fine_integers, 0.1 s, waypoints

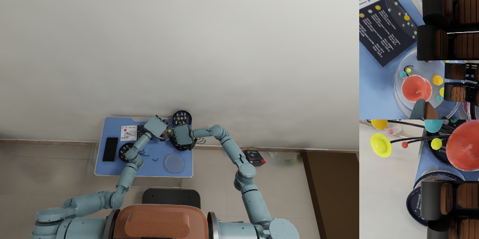R 517 -94 80, 51 -51 -70, -40 -85 33, 137, tips -79 -46 123, -121 -198 98, -97 -212 92, -14 -81 61, 5 -92 53. L 547 57 69, -3 10 -99, 97 -22 -5, 24, tips -72 81 102, -71 113 107, -49 125 107, -12 82 62, 8 92 53. Camera 67 -44 1285, 42 0 -91, 3 -100 2
51665,-9443,7983,25046,-3872,8636,13654,-7927,-4550,12303,-12127,-19775,9784,-9714,-21189,9172,-1407,-8137,6141,537,-9219,5335,54733,5683,6859,-23771,-19024,-526,2446,-7248,8096,10162,-7133,11300,10714,-4903,12493,10725,-1201,8243,6155,835,9182,5336

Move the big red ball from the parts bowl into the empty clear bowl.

51667,-9446,7988,24992,-3850,8663,13817,-7952,-4626,12287,-12084,-19710,9842,-9624,-21048,9311,-1408,-8148,6167,536,-9200,5281,54574,6482,6038,-23326,-19022,-926,4673,-7345,7695,10539,-7600,12458,11183,-5360,13724,11128,-1199,8216,6093,835,9165,5288
